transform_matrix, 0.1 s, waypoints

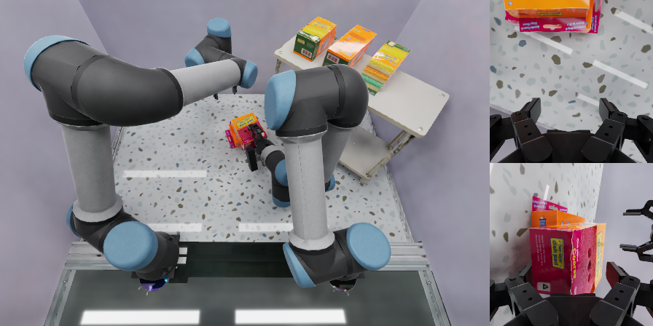R 452 -18 65, 82 38 -43, 39 18 90, 82. L 633 95 115, 0 0 -100, -41 91 0, 72. Camera -104 15 852, 48 0 -88, 0 -100 0
right matrix: -0.419 0.391 0.819 0.452 0.908 0.178 0.380 -0.018 0.002 0.903 -0.430 0.065; gripper: 0.082
left matrix: -0.913 -0.407 0.004 0.633 -0.407 0.913 -0.001 0.095 -0.003 -0.003 -1.000 0.115; gripper: 0.072

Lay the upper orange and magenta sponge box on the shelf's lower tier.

right matrix: -0.418 0.395 0.818 0.451 0.909 0.178 0.378 -0.018 0.003 0.901 -0.433 0.066; gripper: 0.081
left matrix: -0.915 -0.404 0.005 0.633 -0.404 0.915 -0.002 0.094 -0.004 -0.004 -1.000 0.115
